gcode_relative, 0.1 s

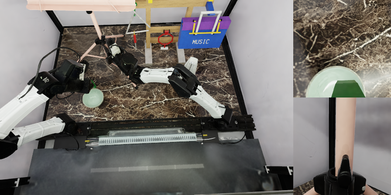R 392 194 221, 75 63 21, 64 -77 2, 19. L 185 272 170, 44 -21 -87, -27 -96 10, 24. Camera -189 -3 878, 38 -1 -92, -4 -100 -1

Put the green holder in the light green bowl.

T1 G91 G1 X0.0 Y0.0 Z0.0 A0.0 B0.0 C0.0 S0.0
T2 G91 G1 X-2.3 Y0.8 Z-1.8 A-0.3 B0.7 C0.3 S0.0
